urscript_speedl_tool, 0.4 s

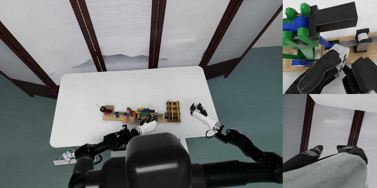R 332 925 421, 12 29 95, -98 18 7, 26, tips -18 139 186, -14 181 189, -25 143 149, -46 148 144, -68 151 138. L 37 1095 382, -15 77 62, 96 26 -8, 12, tips 45 123 189, 46 177 195, 49 130 149, 69 135 140, 89 138 130. Camera 1143, 0 88 47, 100 0 0

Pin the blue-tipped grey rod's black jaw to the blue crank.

speedl(in_tool([0.000, 0.000, 0.000, 0.00, 0.00, 0.00]), a=5) # right
rq_move(181) # right
set_thumb([0.000, 0.000, 0.000]) # right
set_index([0.000, 0.000, 0.000]) # right
set_middle([0.000, 0.000, 0.000]) # right
set_ring([0.000, 0.000, 0.000]) # right
set_little([0.000, 0.000, 0.000]) # right
speedl(in_tool([-0.004, 0.002, 0.004, 0.00, 0.00, 0.01]), a=5) # left
rq_move(255) # left
set_thumb([0.000, 0.000, 0.000]) # left
set_index([0.000, 0.000, 0.000]) # left
set_middle([0.000, 0.000, 0.000]) # left
set_ring([0.000, 0.000, 0.000]) # left
set_little([0.000, 0.000, 0.000]) # left
